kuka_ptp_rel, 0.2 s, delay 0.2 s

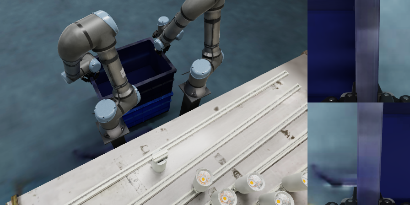R joints -254 -106 -135 -29 91 17, -428 -292 670, 0 -1 -100, 2 100 -1, 27. L joints 111 -105 -135 -30 90 21, -423 288 672, 1 0 -100, 1 100 0, 27. Camera 570 -327 1803, -47 25 -85, 48 88 0

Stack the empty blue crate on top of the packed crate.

R: PTP_REL {A1 0.07, A2 0.04, A3 -0.13, A4 0.04, A5 -0.08, A6 0.09}
R: GRIP(65.4)
L: GRIP(65.6)
